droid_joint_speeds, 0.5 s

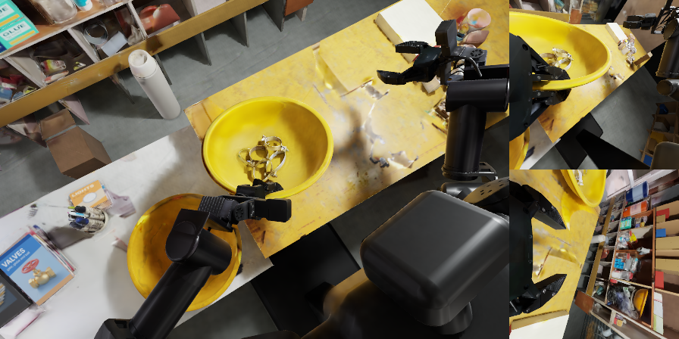R joints -5 -21 -33 -116 20 53 75, 481 -452 363, 76 30 -58, 37 -93 2, 103. L joints -42 65 -57 -138 6 22 -57, 295 44 338, -3 -62 -79, -82 47 -34, 18. Camera 199 179 1153, 22 -14 -97, -51 -86 0

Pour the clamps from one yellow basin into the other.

[0.00, 0.00, 0.00, 0.00, 0.00, 0.00, 0.00, 0.00, 0.18, 1.26, 0.07, -0.27, 0.65, -0.69, 0.28, 1.00]
